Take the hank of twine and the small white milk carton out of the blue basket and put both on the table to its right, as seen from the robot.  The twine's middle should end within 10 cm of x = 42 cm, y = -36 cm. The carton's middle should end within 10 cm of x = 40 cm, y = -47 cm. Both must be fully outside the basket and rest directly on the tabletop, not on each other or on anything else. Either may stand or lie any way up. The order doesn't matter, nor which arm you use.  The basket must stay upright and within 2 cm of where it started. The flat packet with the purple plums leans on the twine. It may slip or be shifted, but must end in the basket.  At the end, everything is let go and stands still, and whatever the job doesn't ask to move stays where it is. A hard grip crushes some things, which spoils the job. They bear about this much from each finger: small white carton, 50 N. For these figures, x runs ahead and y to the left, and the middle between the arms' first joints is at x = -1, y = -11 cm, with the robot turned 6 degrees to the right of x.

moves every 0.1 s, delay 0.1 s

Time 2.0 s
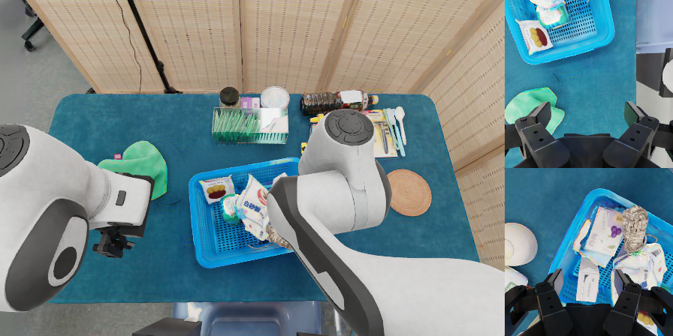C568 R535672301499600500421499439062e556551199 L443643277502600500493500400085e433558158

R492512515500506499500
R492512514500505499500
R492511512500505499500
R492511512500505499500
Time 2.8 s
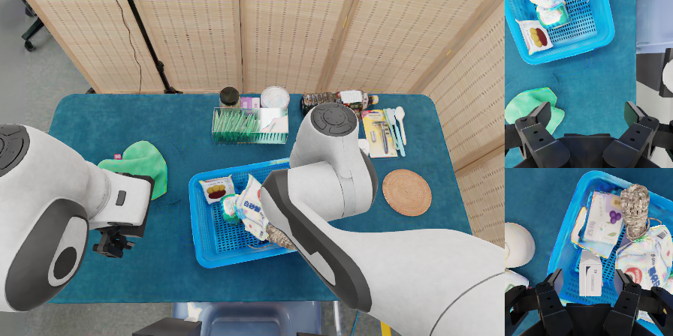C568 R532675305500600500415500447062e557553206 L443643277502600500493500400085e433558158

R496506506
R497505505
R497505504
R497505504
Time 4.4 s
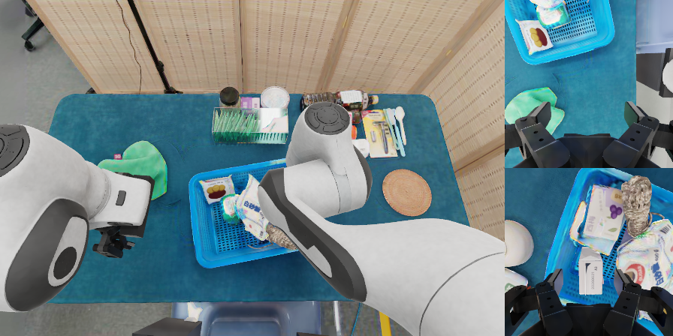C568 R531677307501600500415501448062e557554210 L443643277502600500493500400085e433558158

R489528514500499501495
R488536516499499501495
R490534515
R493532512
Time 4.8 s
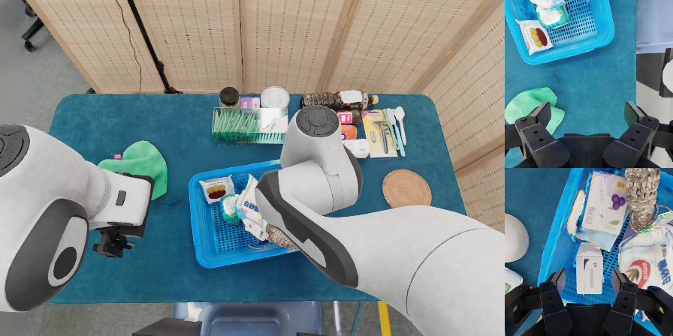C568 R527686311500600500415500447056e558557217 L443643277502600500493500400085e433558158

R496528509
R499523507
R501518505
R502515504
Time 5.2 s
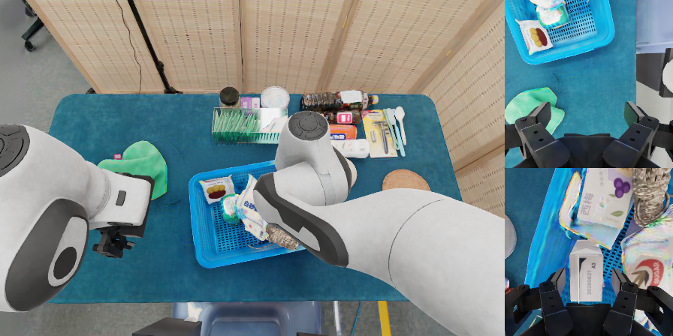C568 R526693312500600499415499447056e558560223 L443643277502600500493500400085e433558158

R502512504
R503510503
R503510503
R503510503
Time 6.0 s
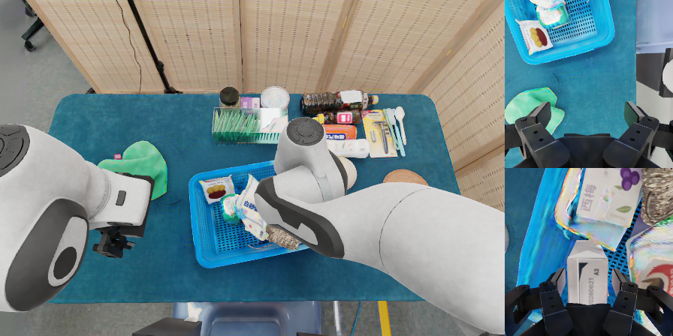C568 R526698313500600499415499447056e558562227 L443643277502600500493500400085e433558158

R502502501
R502501501
R502501501
R502500501
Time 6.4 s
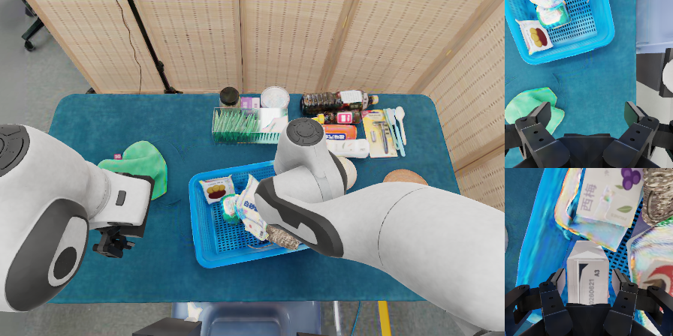C568 R526699313500600499415500447056e558563228 L443643277502600500493500400085e433558158

hold
hold
hold
R501500500500500500460
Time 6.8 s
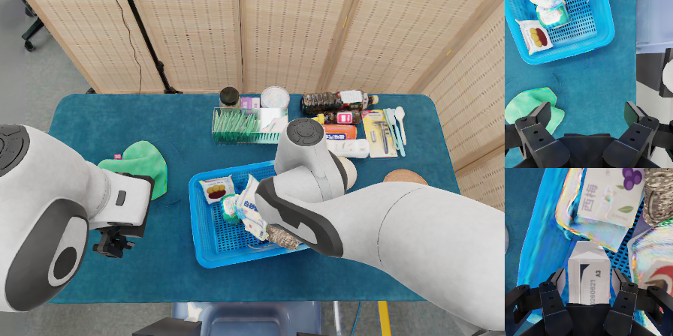C568 R526699313500600499415500447056e558563228 L443643277502600500493500400085e433558158

R501500500500500500460
R500500500500499500460
R500500500500499500460
R500500500500499500463
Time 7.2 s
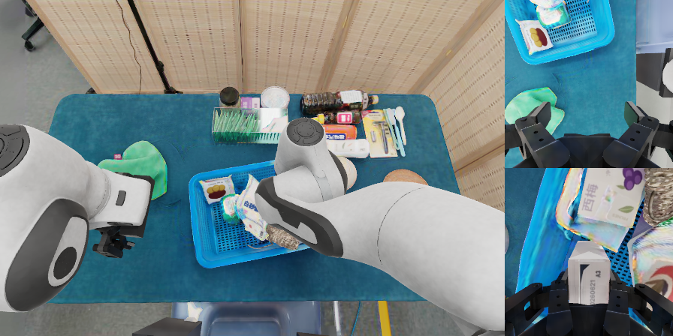C568 R526699313500600499415500447037e558563228 L443643277502600500493500400085e433558158

R500500500500500500463
R500500500500500500463
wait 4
R500488500
R500477500
R501454500
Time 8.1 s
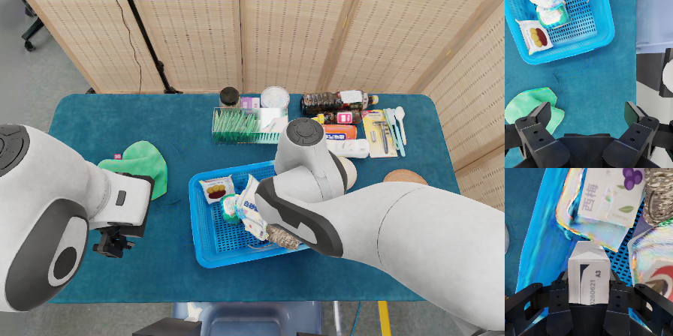C568 R526699313500600500415500447037e558562226 L443643277502600500493500400085e433558158

R502432498
R509419494
R515413490
R514435488
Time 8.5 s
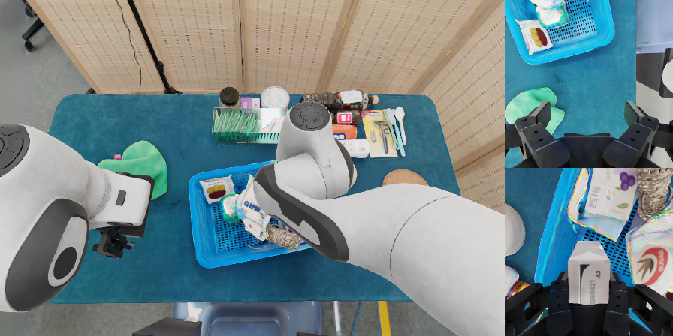C568 R528682316501600501415501448037e557558220 L443643277502600500493500400085e433558158

R511459487
R505481487
R501494487497498502490
R500497487497498502490
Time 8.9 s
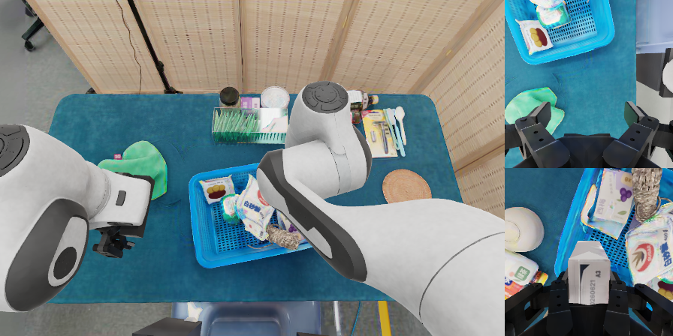C568 R530673315501600501415502448037e557555212 L443643277502600500493500400085e433558158

R500496490
R500495492
R500494492
R500494493
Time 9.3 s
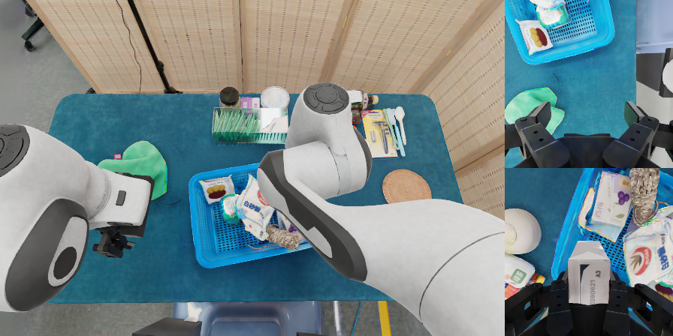C568 R530673314501600501415501447037e557555212 L443643277502600500493500400085e433558158

R500494493
R501494493
R501494493
R501494493
R500494493
R500494493
R500494493
R501494494
R501494494
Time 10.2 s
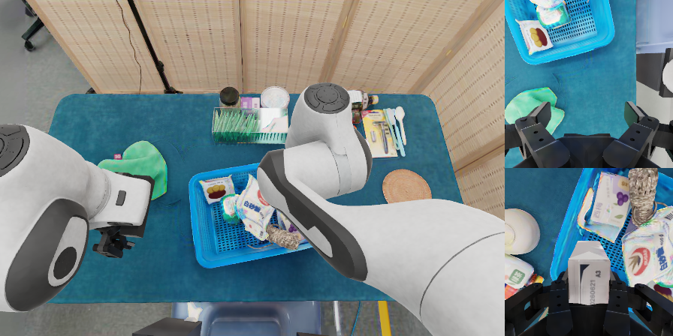C568 R530673314500600500415500447037e558555212 L443643277502600500493500400085e433558158

R514494492
R528494490
R541494489
R549495489
R552495489
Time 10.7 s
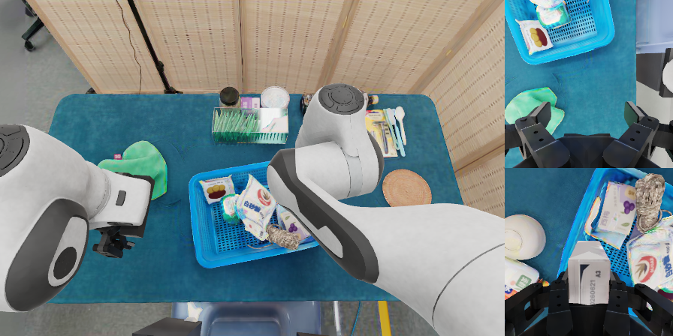C568 R539673312500600499416500446037e559554210 L443643277502600500493500400085e433558158

R551496488
R550497488
R548498489
R534498492
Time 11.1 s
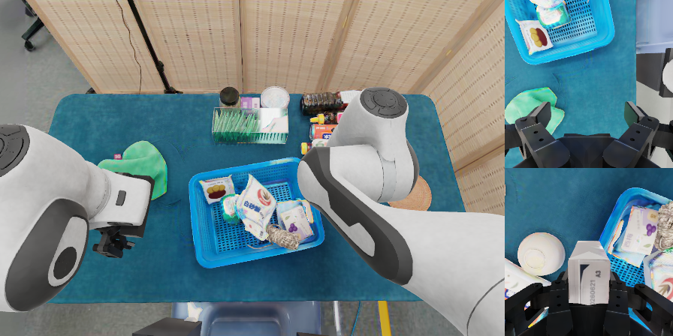C568 R555673310500600498415499447037e561553207 L443643277502600500493500400085e433558158

R533500493
R535503493
R541505493
R532504495
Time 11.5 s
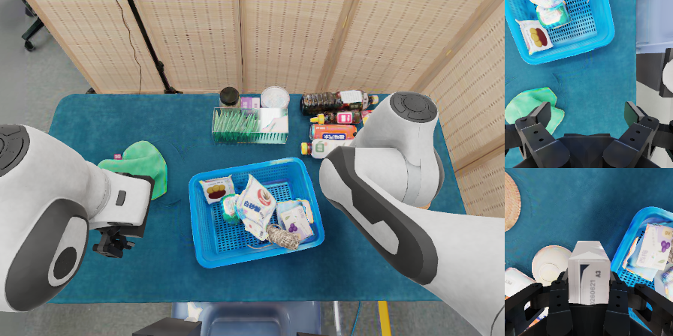C568 R565674308500600497416499446037e562553206 L443643277502600500493500400085e433558158

R534507496
R535509496
R540513496
R532511497
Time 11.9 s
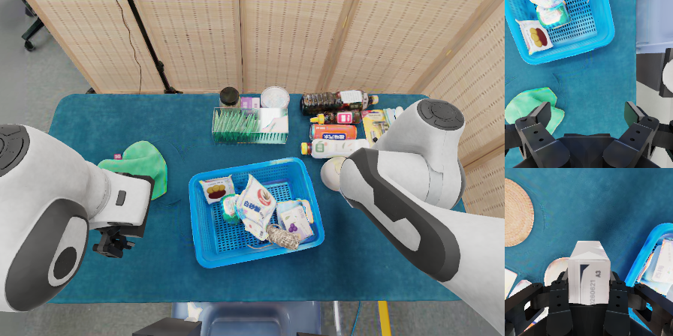C568 R576676306500600498415499447037e564553206 L443643277502600500493500400085e433558158

R533515498
R534518499
R539521499
R531518501
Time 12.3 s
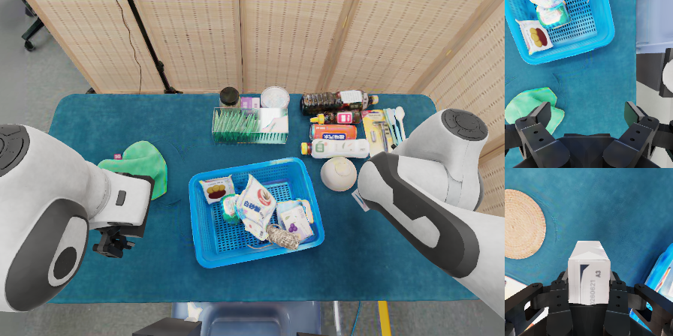C568 R586680304500600498415499447037e567553207 L443643277502600500493500400085e433558158

R530524501
R526527502
R521526503
R517528503
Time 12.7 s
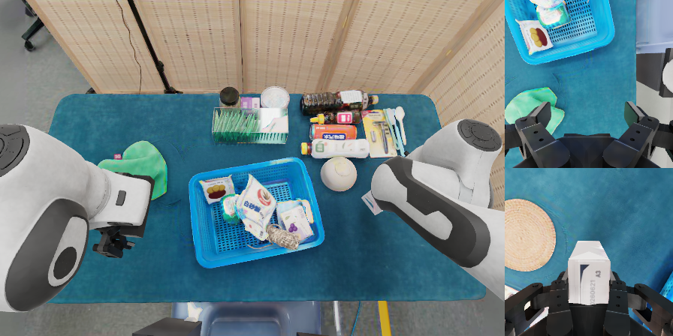C568 R594686303499600498415498447037e570555211 L443643277502600500493500400085e433558158

R512527504
R509525504
R507522504
R507516504
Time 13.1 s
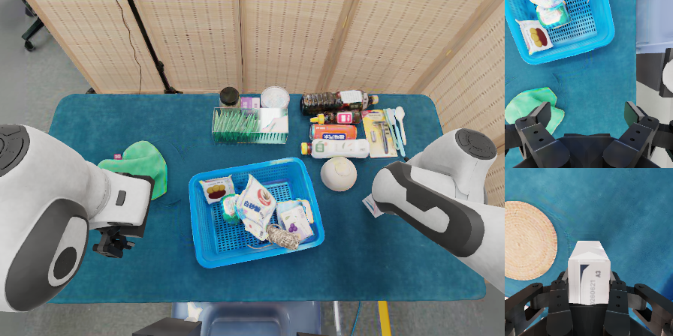C568 R596693302498600498415498447037e572557215 L443643277502600500493500400085e433558158

R506513504
R506512504
R506512504
R506513504
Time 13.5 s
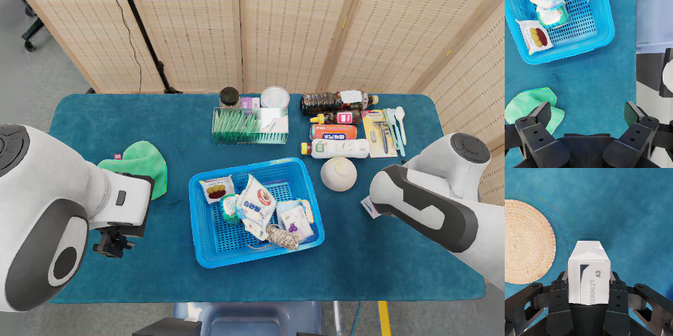C568 R597696302498600498415498447037e573558218 L443643277502600500493500400085e433558158

R505513504
R505512503
R505509503
R506506503
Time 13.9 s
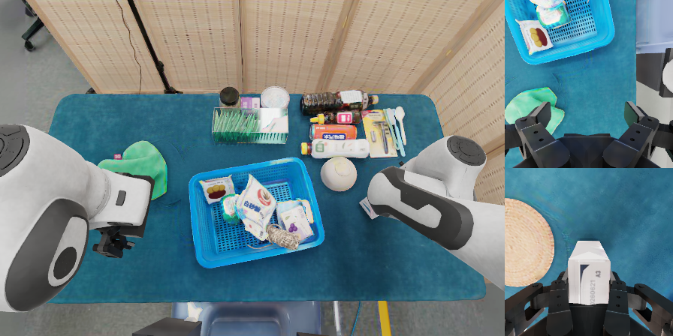C568 R597699302498600498415497447037e574559219 L443643277502600500493500400085e433558158

R506504504502499498490
R506503504502499498490
R505503504502499498490
R505503503
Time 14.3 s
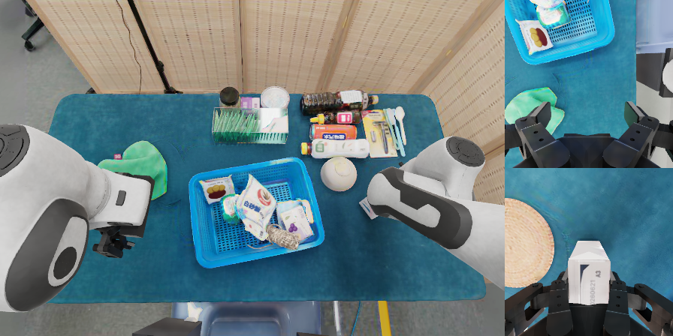C568 R597699303498600499415498448037e574559219 L443643277502600500493500400085e433558158

R505503503
R505503503
R505503503
R505503503
R504503502
R503502501
hold
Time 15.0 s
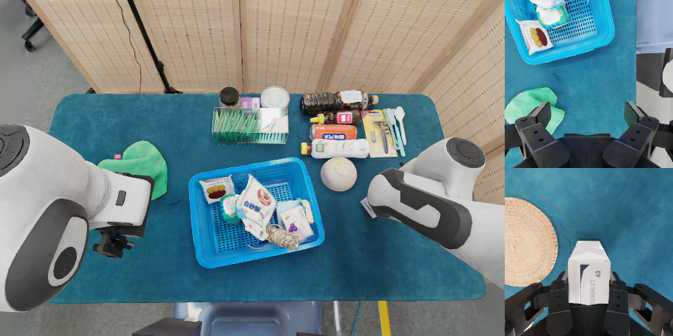C568 R598699303499600500415499447037e574559220 L443643277502600500493500400085e433558158

hold
hold
R499500500500500499531
R499500500500500499531
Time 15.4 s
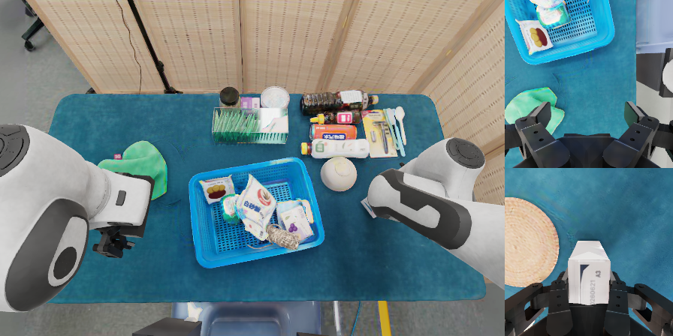C568 R598699303500600500415500447037e574559220 L443643277502600500493500400085e433558158

R498500500500500500531
R498500499499501500523
R498500499499501500514
R499500499499501500506
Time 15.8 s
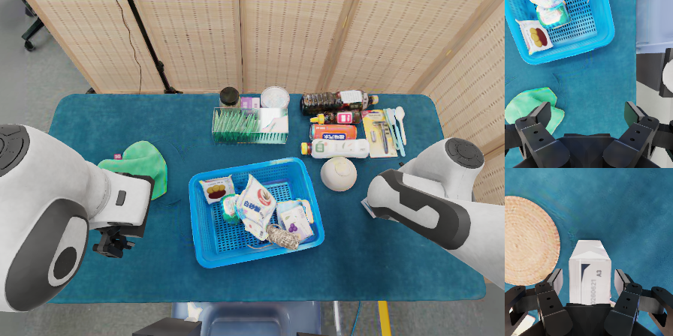C568 R598699304500600500416500446068e574559220 L443643277502600500493500400085e433558158

R499500499
hold
R499500499
R498500499
R498500499
R499500499
hold
R499486498
R499471498
R491451495499500500500
R482435490498499501500
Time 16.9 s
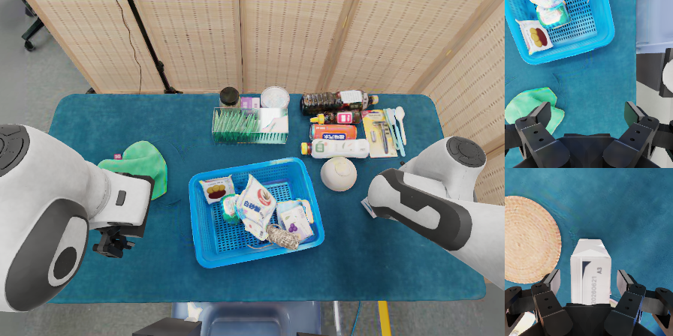C568 R598695304501600501416501446068e572557216 L443643277502600500493500400085e433558158

R468443484498497502500
R457458479498495503500
R449476473497494504500
R456491474497496504500
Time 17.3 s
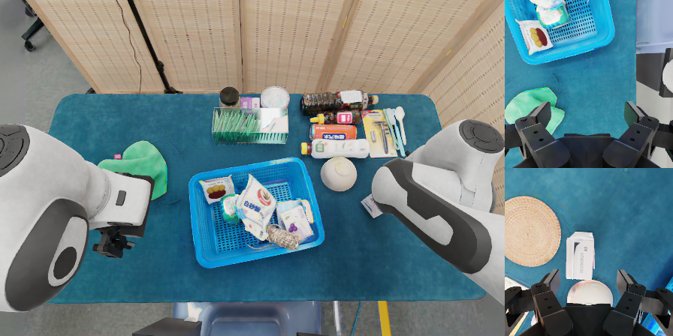C568 R590681302501600500419501442068e567553207 L443643277502600500493500400085e433558158

R457496473497496504500
R457496473497496504500
R453495472497495504500
R459494475497496504500
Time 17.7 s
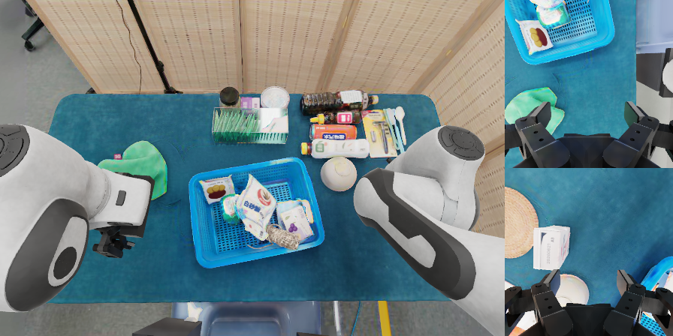C568 R579680297499600498422498437068e564551201 L443643277502600500493500400085e433558158

R458494474497495504500
R457495473497495504500
R453496472497495504500
R460496475497495503500
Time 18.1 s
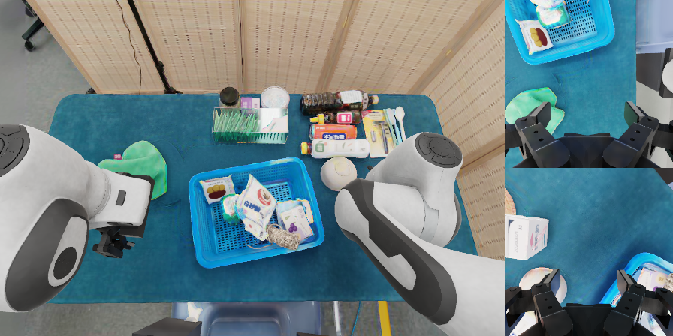C568 R566680291497600496426496432068e561550196 L443643277502600500493500400085e433558158

R459498475497495503500
R458499474497495503500
R454501472497495504500
R461501475497496503500
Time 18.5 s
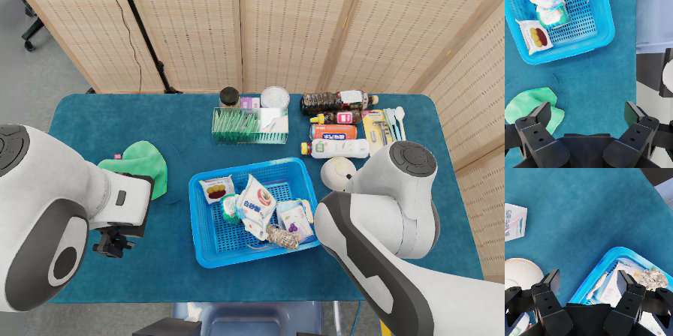C568 R554680286496600495431494428068e558550192 L443643277502600500493500400085e433558158

R461502474497496503500
R462503475497496503500
R462504476497497503500
R465504478497497503500
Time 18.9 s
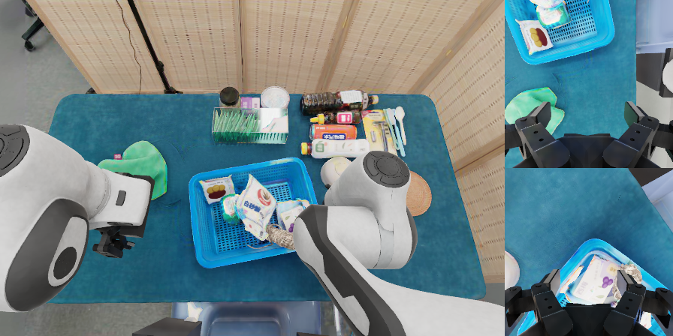C568 R545681281495600493435492424068e557550190 L443643277502600500493500400085e433558158

R473503482498499502500
R478502484498500502500
R482502486499500502500
R483502487
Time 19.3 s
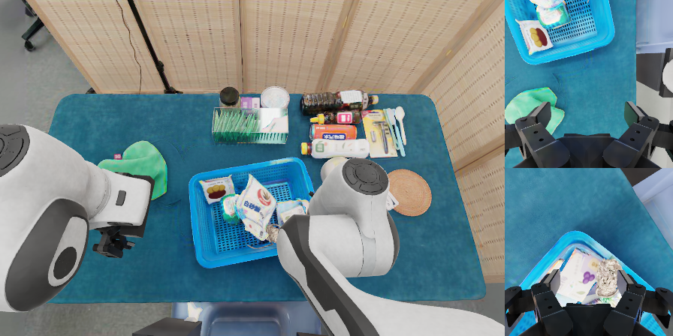C568 R539683278494599491438490422068e556550189 L443643277502600500493500400085e433558158

R484502488499500502500
R485501489
R486501490
R486501490499501502500
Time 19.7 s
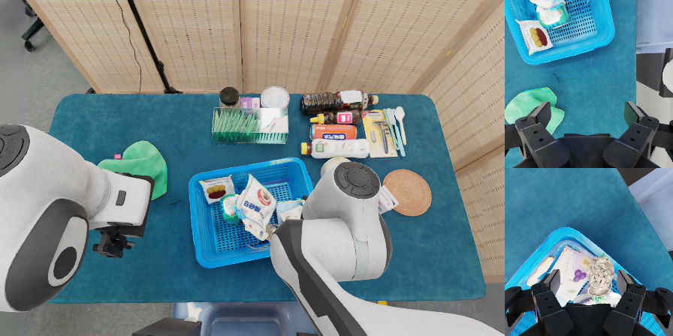C568 R535683276494599491439489421068e556550189 L443643277502600500493500400085e433558158

R486502490
R489501492
R491501493
R493501494
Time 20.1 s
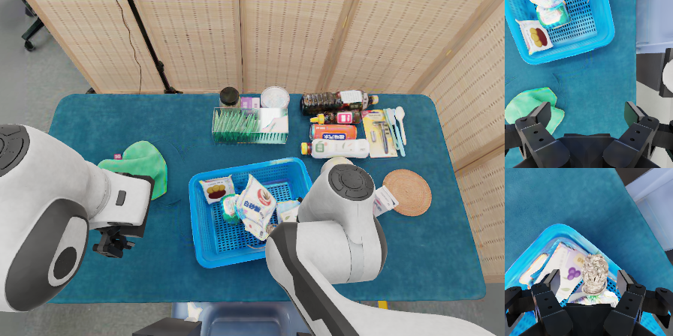C568 R533684275494599490440488421068e555550189 L443643277502600500493500400085e433558158

R494500494
R494500494
R494500494
R494500494
R494500494
R496500495
R498500497
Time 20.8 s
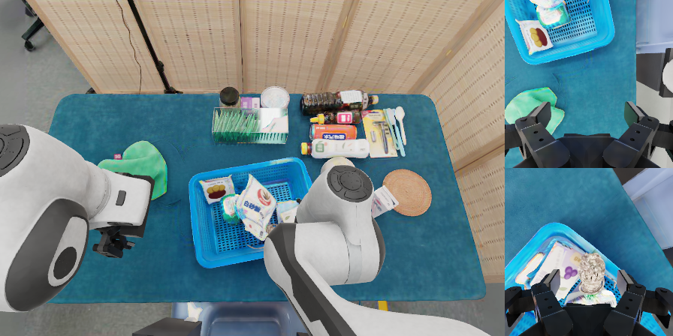C568 R532684274493599490439487422068e555550188 L443643277502600500493500400085e433558158

hold
hold
hold
hold
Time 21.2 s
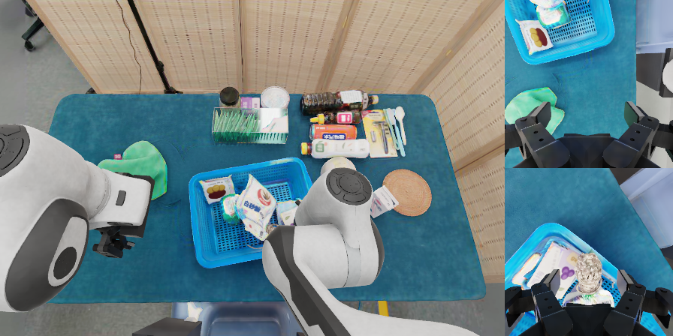C568 R532684274492599490438487422068e555550187 L443643277502600500493500400085e433558158

hold
hold
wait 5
R498509501500499500500
R496518501
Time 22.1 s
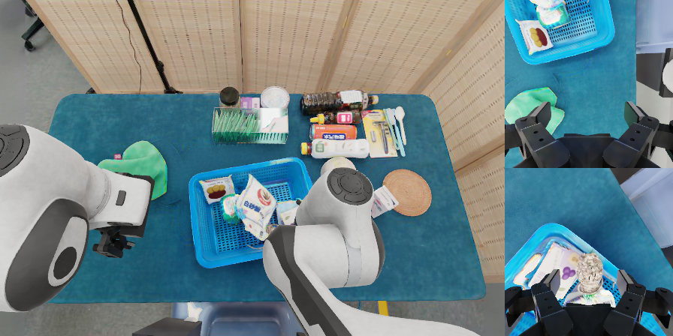C568 R532684274492599491439488422068e555550189 L443643277502600500493500400085e433558158

R495525500
R496528499
R496526500
R497521500
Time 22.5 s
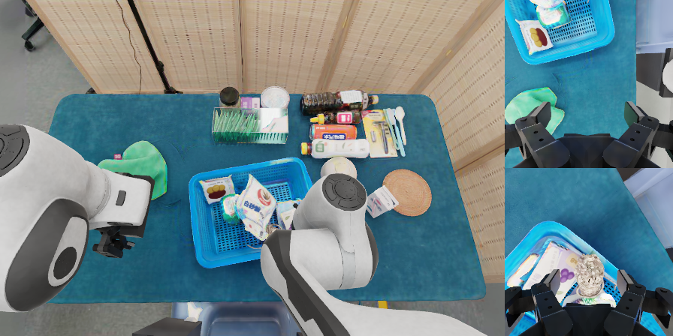C568 R531690273492599491439488422068e555550192 L443643277502600500493500400085e433558158

R497517501
R498515501
R498514501
R499514500
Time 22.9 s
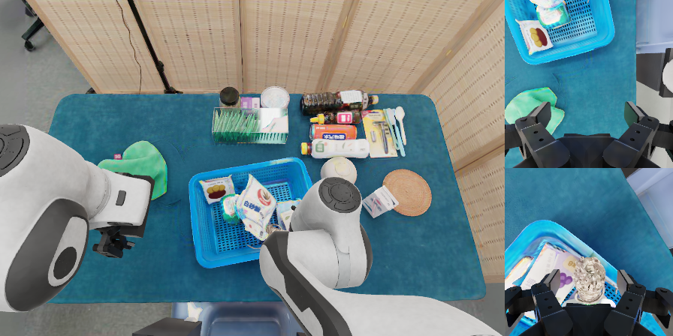C568 R530693273492599491439488422068e555551196 L443643277502600500493500400085e433558158

R499514500
R500512500
R500509500
R500507501
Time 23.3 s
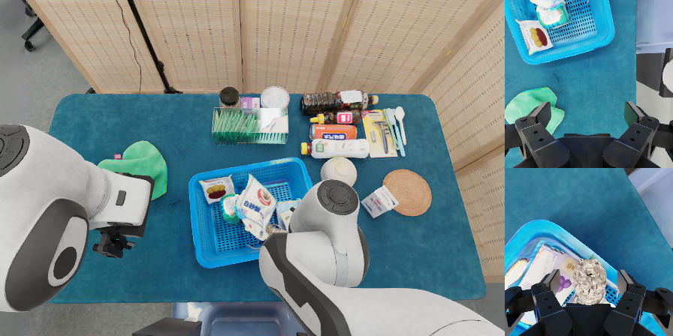C568 R530696273491599490439487422068e555551199 L443643277502600500493500400085e433558158

R500505501
R500504501
R500504501
R500504501
R500504501
R500503501
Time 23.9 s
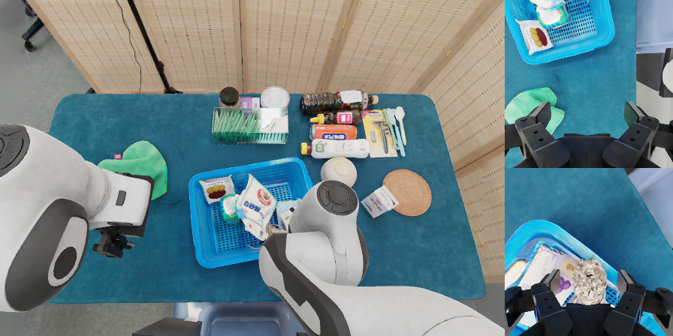C568 R530696273492599490439487422068e555551199 L443643277502600500493500400085e433558158

R500503501
R500501502
R500500502
R500499502
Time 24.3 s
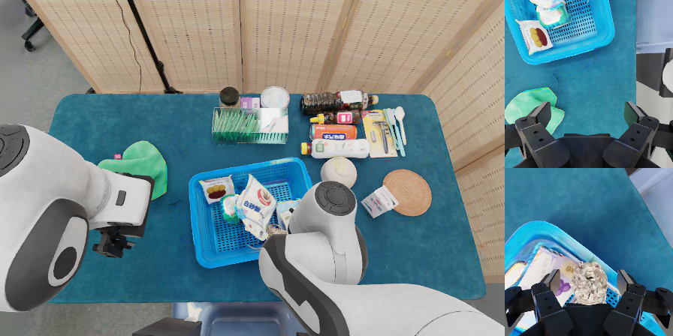C568 R530697273492599490439487422068e555551200 L443643277502600500493500400085e433558158

R500499502
R500499502
R500499502
R500499502
R499499502
R499499502
R499499502500499500460
R499499502500499500460
R499499502500499500460
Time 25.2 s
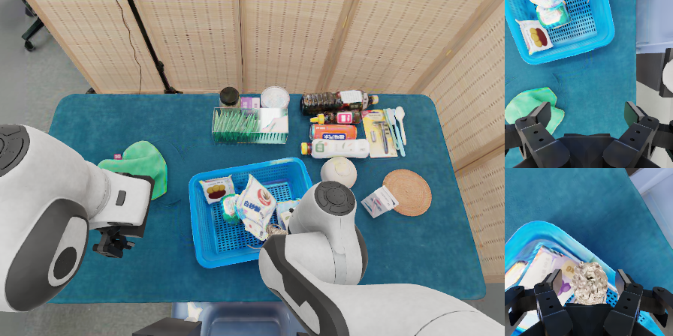C568 R530697273493599490439488422055e555551200 L443643277502600500493500400085e433558158

R499499502500499500460
R499499502500500500460
R499499502500500500463
R499500501500500500470
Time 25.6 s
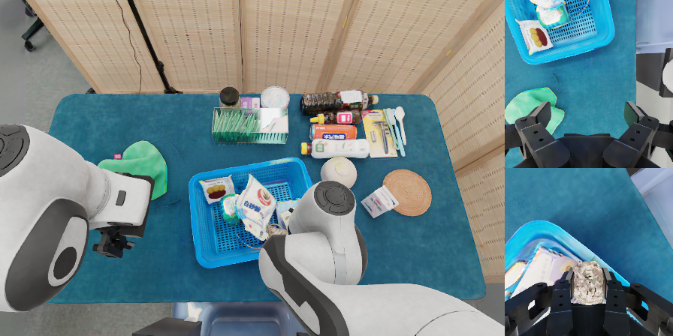C568 R530697273493599490439488421030e555551200 L443643277502600500493500400085e433558158

R499500501500500500470
R499500501500500500470
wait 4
R502492499
R505485497
R510472494
R514460490
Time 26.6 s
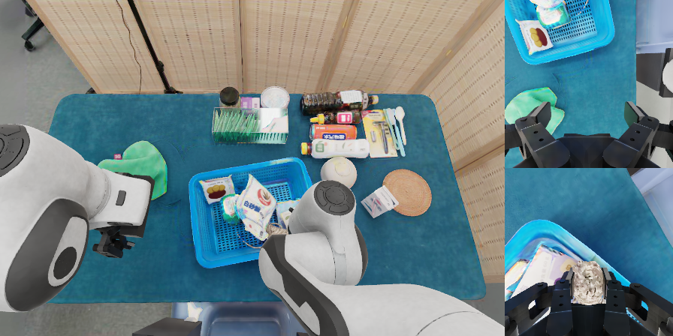C568 R531696273493599491439488421030e555551197 L443643277502600500493500400085e433558158

R517448487
R517440486
R515436485
R512435484
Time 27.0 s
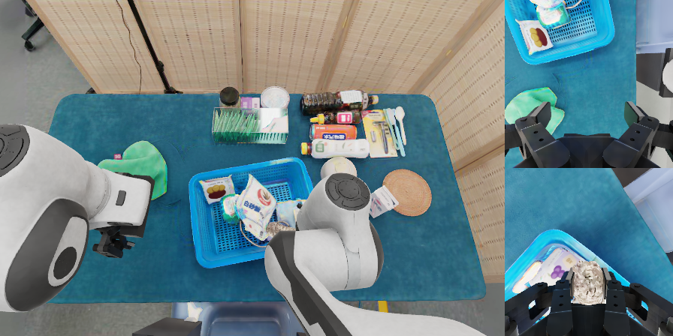C568 R535683272495599490438489422030e555550185 L443643277502600500493500400085e433558158

R507452486500499503490
R503469488500498503490
R500485489499498504490
R499494489498498504490
